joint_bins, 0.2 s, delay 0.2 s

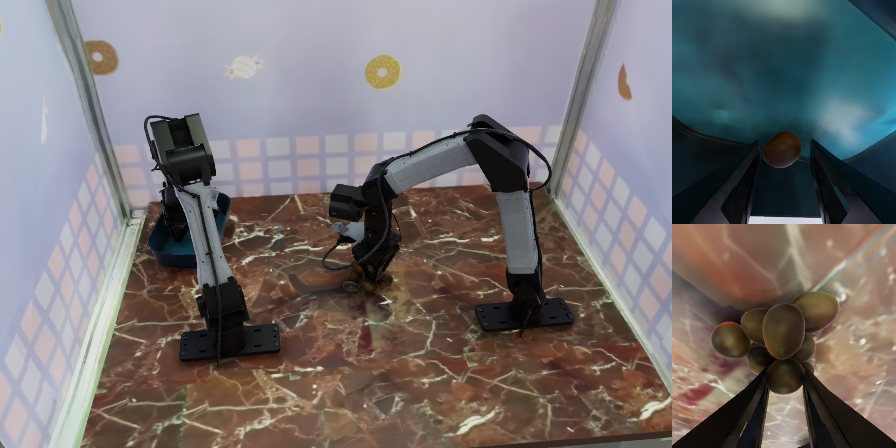R joints 65 108 72 -55 0 19, 142 -14 40, -1 -2 -100, 71 -70 1, 36. L joints 16 121 87 -57 -10 93, 364 447 23, -6 16 -98, -97 -23 3, 54. Camera -772 191 944, 77 -10 -63, -12 -99 0

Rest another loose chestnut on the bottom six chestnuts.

128 128 128 128 128 128 123 128 128 128 128 128 128 125
